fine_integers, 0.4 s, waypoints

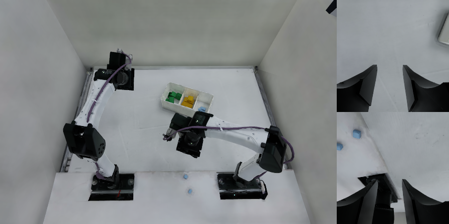R 108 -84 139, -5 9 -100, 96 -29 -7, 39. L 412 243 238, 64 -1 -77, -8 -100 -5, 44. Camera -179 38 963, 52 0 -86, -1 -100 0
10756,-8440,13873,-24430,-18135,-207,3936,41210,24258,23832,-29321,1371,-10691,4353

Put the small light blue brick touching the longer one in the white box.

-3438,-3933,7221,-24041,-19343,-689,4000,41206,24263,23829,-29322,1371,-10688,4408
